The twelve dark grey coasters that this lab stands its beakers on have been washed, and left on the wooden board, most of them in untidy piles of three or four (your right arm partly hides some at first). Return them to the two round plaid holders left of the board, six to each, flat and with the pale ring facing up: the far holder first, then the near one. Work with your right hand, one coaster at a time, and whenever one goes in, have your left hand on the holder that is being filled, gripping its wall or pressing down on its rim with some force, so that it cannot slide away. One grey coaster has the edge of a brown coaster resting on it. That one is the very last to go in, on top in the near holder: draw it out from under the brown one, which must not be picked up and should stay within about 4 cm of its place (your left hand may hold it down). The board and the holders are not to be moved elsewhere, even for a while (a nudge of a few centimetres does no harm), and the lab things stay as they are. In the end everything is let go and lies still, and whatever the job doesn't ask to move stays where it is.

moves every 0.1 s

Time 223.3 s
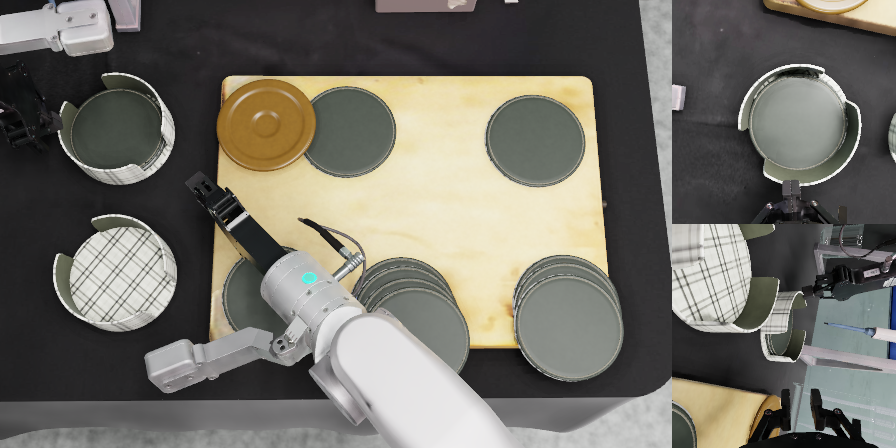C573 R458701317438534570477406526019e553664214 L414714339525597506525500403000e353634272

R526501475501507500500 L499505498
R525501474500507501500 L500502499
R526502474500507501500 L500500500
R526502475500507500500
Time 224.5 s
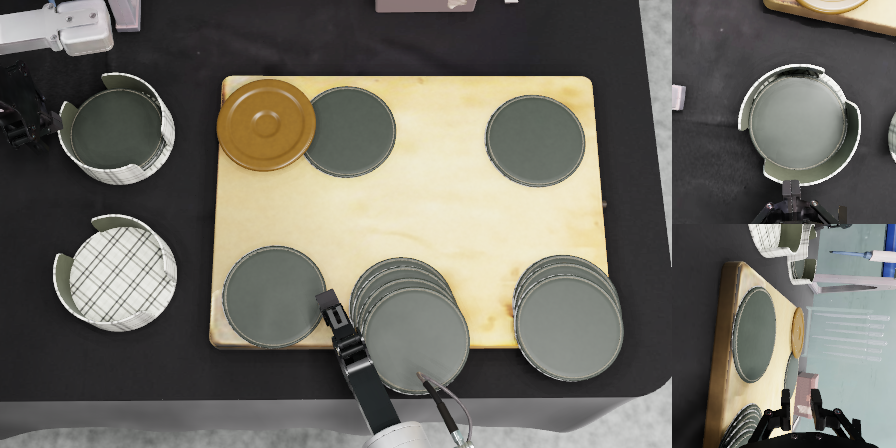C573 R490702289462529588488404527019e569637195 L414714339525597506525500403000e353634272

R524502474500506501500
R525502474500506500500
R525503475500506500500
R524503475500506500500
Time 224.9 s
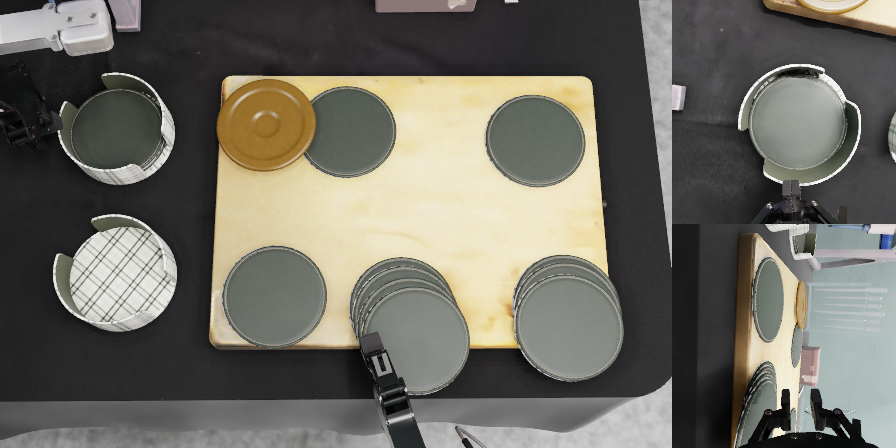C573 R500702279470527592492404526019e571629194 L414714339525597506525500403000e353634272

R525504475501507499500
R515505484500504499500
R513506486499503500500e501495503
R515504487501504500500e501496502
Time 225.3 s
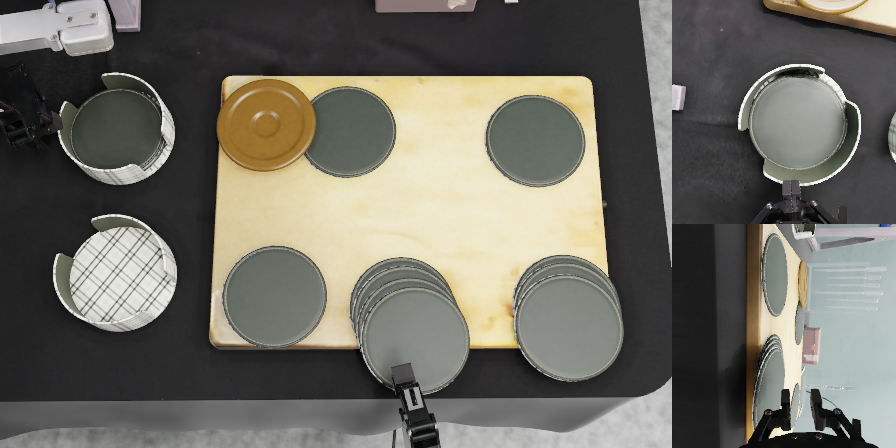C573 R507703273477526594494403525019e571626194 L414714339525597506525500403000e353634272

R515507484500503499500
R509506490
R507506493499501500500
R507506494500502500500
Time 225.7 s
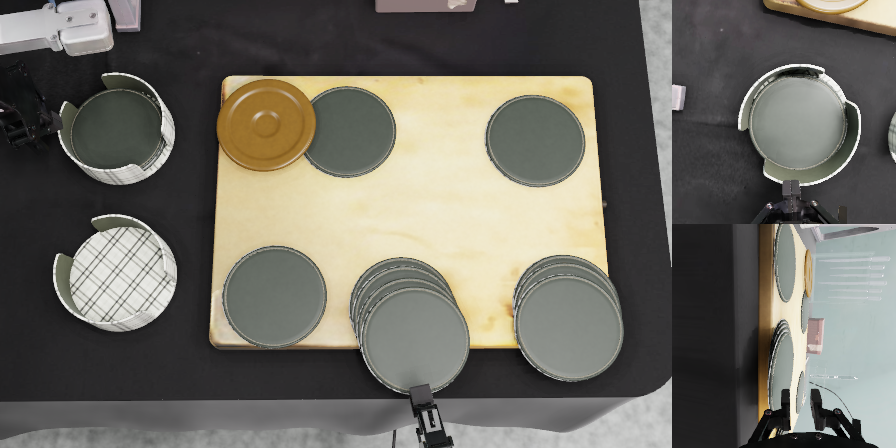C573 R511705269480526594495403525019e571626194 L414714339525597506525500403000e353634272

R506507494
R505507494
R505506495500501500500
R505505495
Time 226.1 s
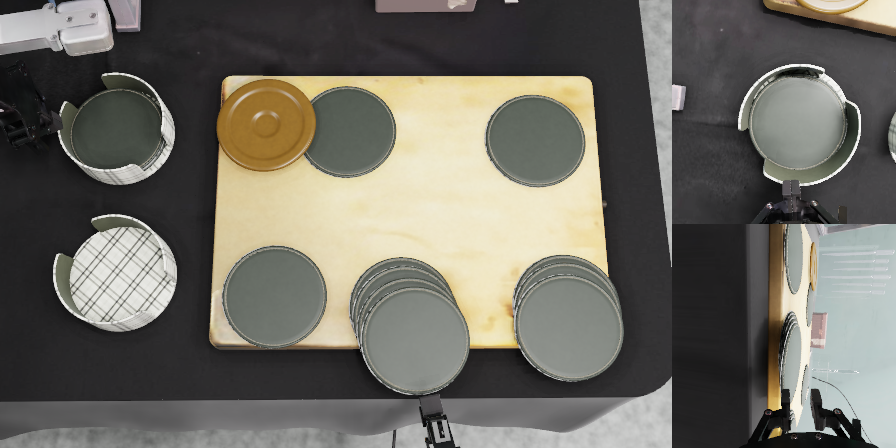C573 R513708267481526595495403525019e571627191 L414714339525597506525500403000e353634272

R504505495500502500500
R503505496e497504493
R502502498
hold
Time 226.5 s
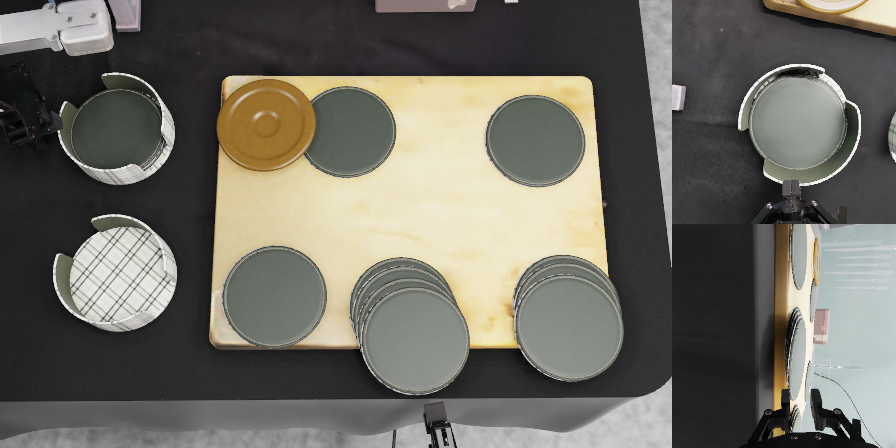C573 R514709266483526595495403526019e570628189 L414714339525597506525500403000e353634272

hold
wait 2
R499505506
R497510511
R497508515
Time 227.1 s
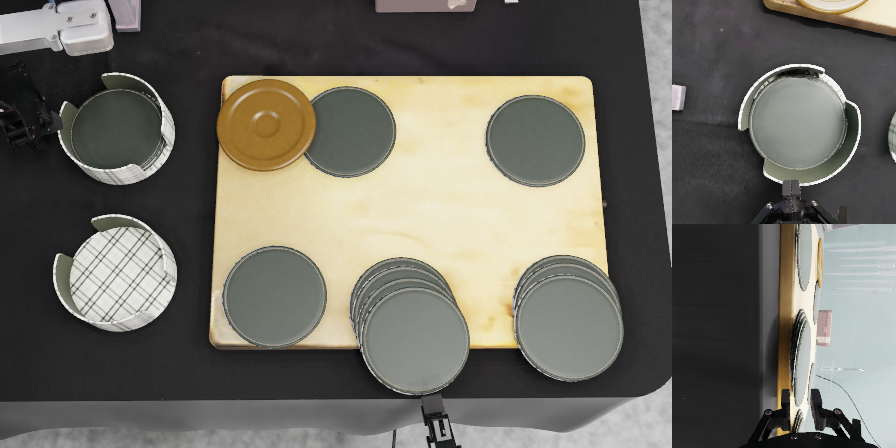C573 R513711268482526595495404526019e569630189 L414714339525597506525500403000e353634272

R497504517
R498501514
R498500510
R498497505
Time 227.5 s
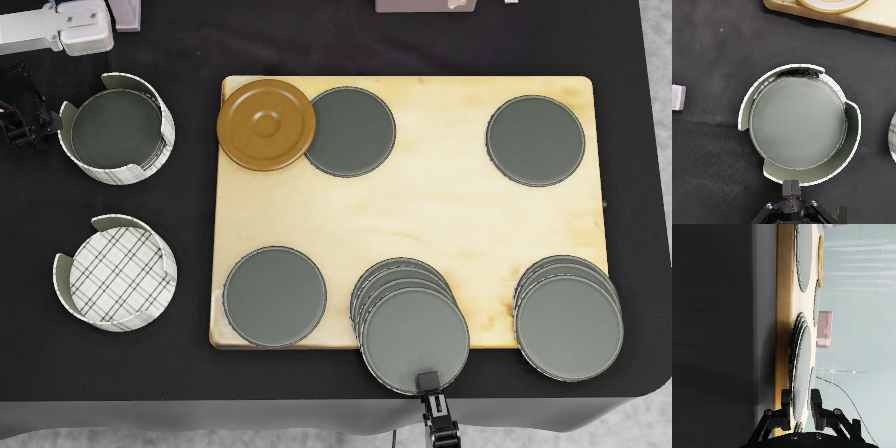C573 R513712273483526595495403526019e569633189 L414714339525597506525500403000e353634272

R499493502
R499489502
R498487503
R497488504501500500481
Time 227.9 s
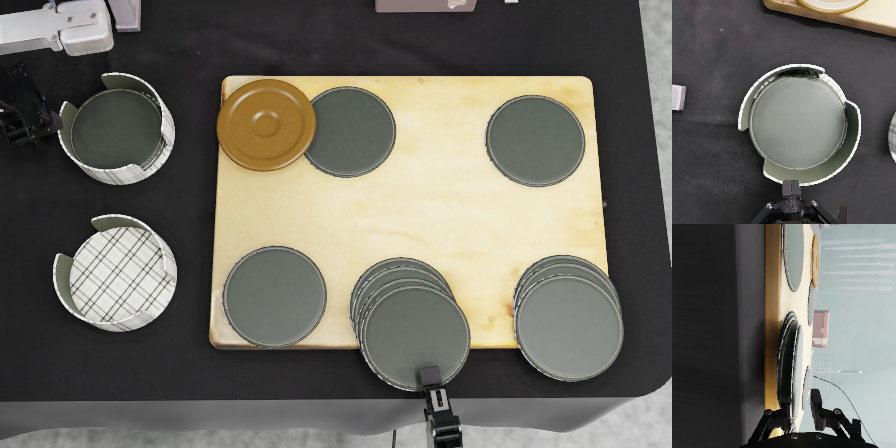C573 R512708274483526595495403526015e570630191 L414714339525597506525500403000e353634272

R497491505501500500481
R498489505500500500489
R499485505
R490487514500497500500
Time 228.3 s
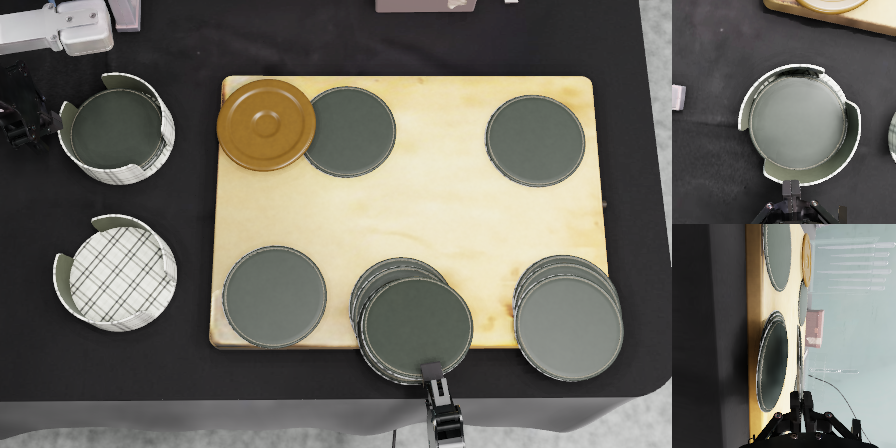C573 R512705276483527595495404526004e571628194 L414714339525597506525500403000e353634272

R483493524500496500500
R478494529501495501498
R474494527500494501498
R472495525500493501498
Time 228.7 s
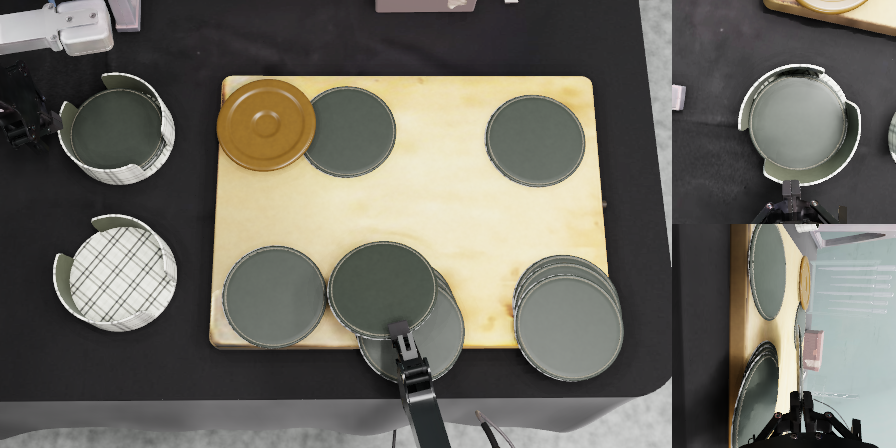C573 R503704286475528593492404527004e570632195 L414714339525597506525500403000e353634272

R471494524501493501498
R471496523500493500498
R472497522500493500498
R472496522500493501498
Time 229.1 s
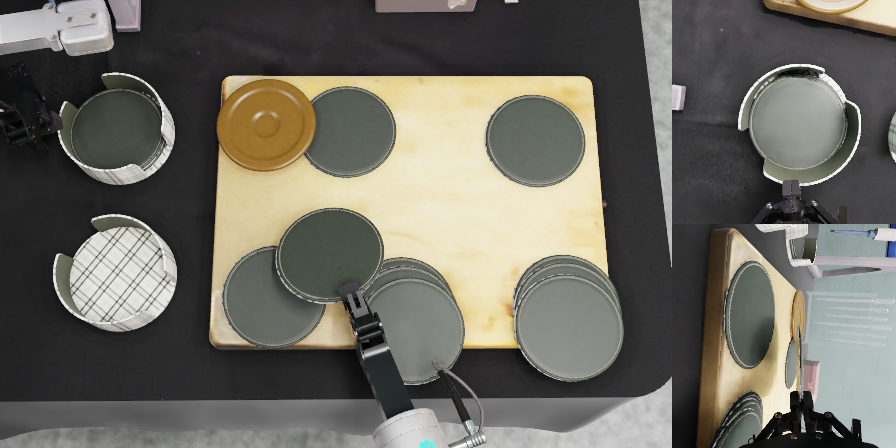C573 R492703295465529589489404527004e568640196 L414714339525597506525500403000e353634272

R472497522500493500498
R471497523500493500498
R471497522500493500498
R471496522501493500498
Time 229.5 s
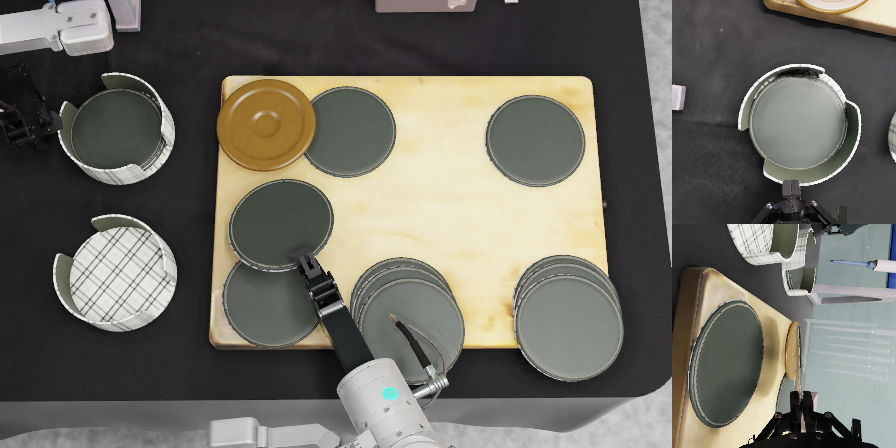C573 R480703303456530584486405527004e564650200 L414714339525597506525500403000e353634272

R471496522500493500498
R471497522500493500498
R471496523500492500498
R471498522500492500498
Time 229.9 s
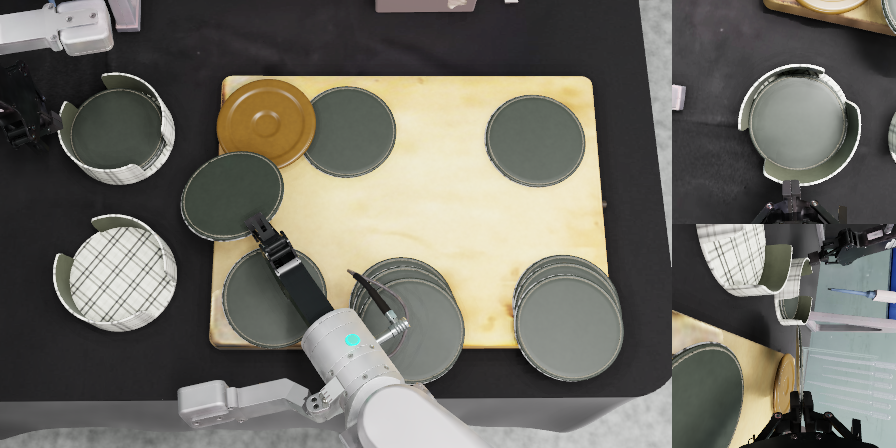C573 R469702311447532578482405526004e559658207 L414714339525597506525500403000e353634272

R471497523500493500498
R470497522500493500498
R470496522500493500498
R471497522500493500498
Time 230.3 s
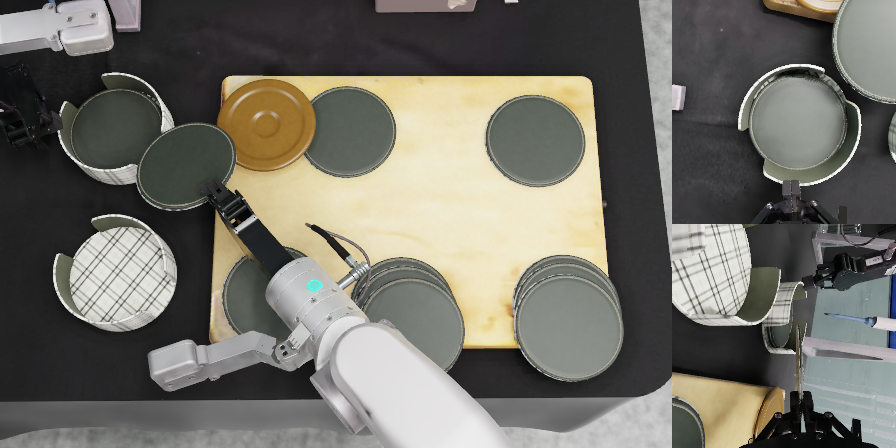C573 R457702319439533572479405525004e552665216 L414714339525597506525500403000e353634272

R470497522500492499498
R482498514500495499498
R484497513501496500498
R482501512500496500498
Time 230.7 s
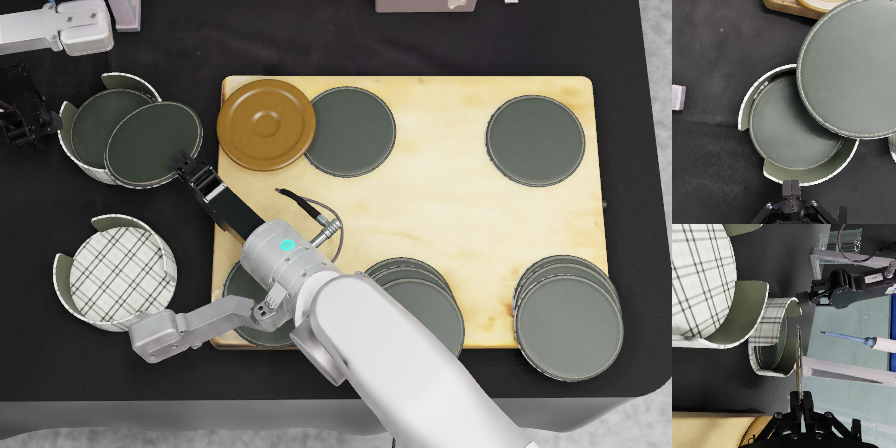C573 R450702325434533567477406524004e547668223 L414714339525597506525500403000e353634272

R481499513500496500498
R489499508
R491499506500498500498
R490501505499497499498
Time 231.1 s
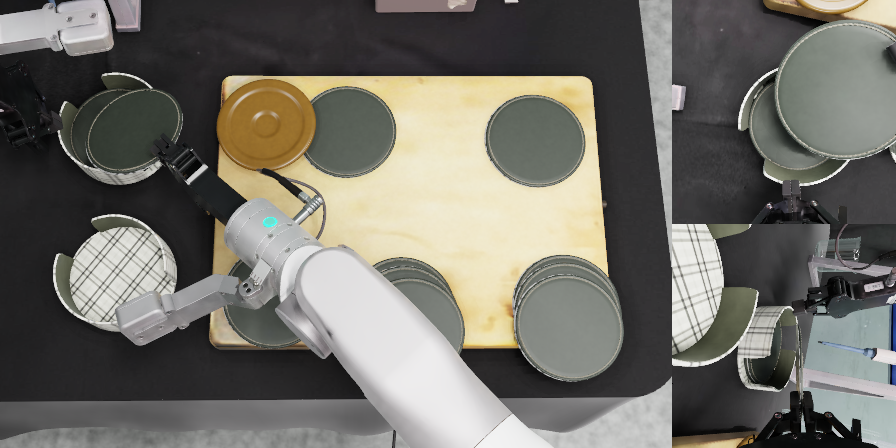C573 R445702329431534564475406523004e543670228 L414714339525597506525500403000e353634272

R489500506
R491500506500498500498
R492500504
R493500505500498500498
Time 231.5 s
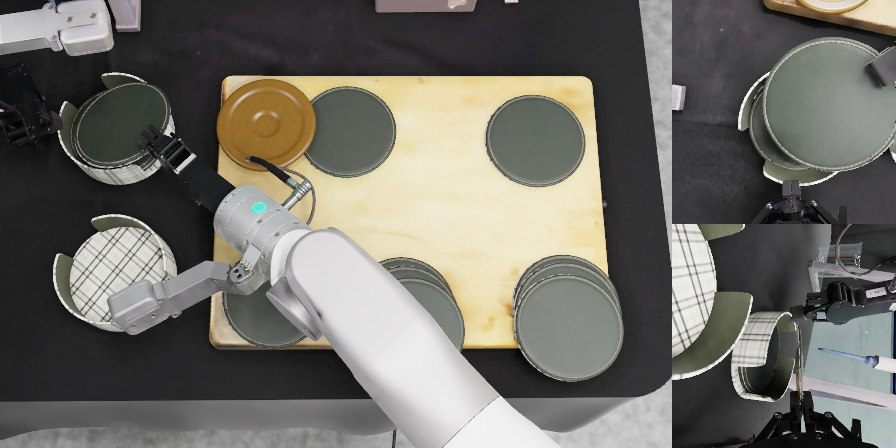C573 R442702331430534562475406523004e541670231 L414714339525597506525500403000e353634272

R492500504
R493501504500498500498
R495500502
R498499502
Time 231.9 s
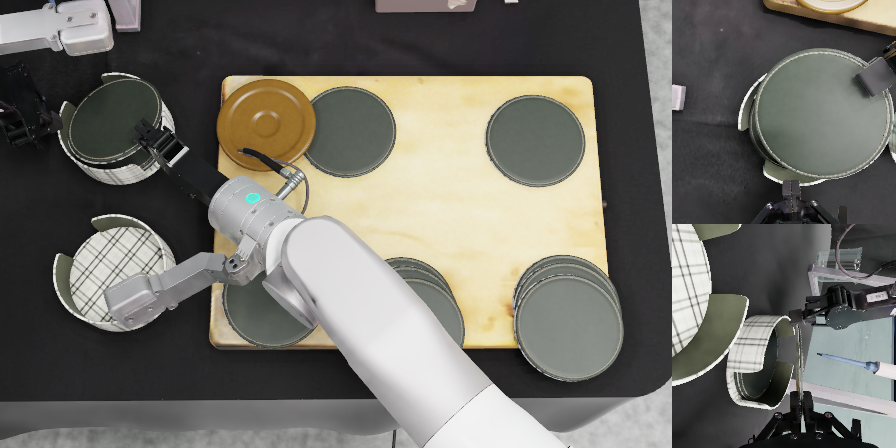C573 R441702332429534561474406522004e540670233 L414714339525597506525500403000e353634272

hold
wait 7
R498503500 L499503499
R497506501 L499505498
R496512503 L499505498
